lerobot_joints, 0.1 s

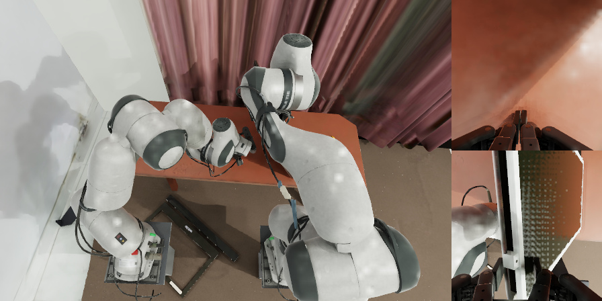R joints -7 -39 20 -138 17 100 4, 338 -173 394, -2 8 -100, 1 -100 -8, 42. L joints -40 29 -8 -133 -23 174 46, 388 -107 16, 8 -24 -97, -94 -33 0, 5. Camera -180 -41 1171, 47 0 -88, 3 -100 2
{"right_j1.pos": -7.3, "right_j2.pos": -38.7, "right_j3.pos": 19.6, "right_j4.pos": -138.1, "right_j5.pos": 17.1, "right_j6.pos": 100.0, "right_j7.pos": 3.8, "right_grip.pos": 47, "left_j1.pos": -39.7, "left_j2.pos": 29.0, "left_j3.pos": -7.9, "left_j4.pos": -132.7, "left_j5.pos": -23.1, "left_j6.pos": 174.3, "left_j7.pos": 46.5, "left_grip.pos": 5}

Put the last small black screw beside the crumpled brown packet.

{"right_j1.pos": -7.4, "right_j2.pos": -37.5, "right_j3.pos": 19.7, "right_j4.pos": -136.9, "right_j5.pos": 17.0, "right_j6.pos": 101.0, "right_j7.pos": 3.2, "right_grip.pos": 3, "left_j1.pos": -37.9, "left_j2.pos": 20.0, "left_j3.pos": -7.0, "left_j4.pos": -137.5, "left_j5.pos": -22.9, "left_j6.pos": 169.5, "left_j7.pos": 47.9, "left_grip.pos": 0}
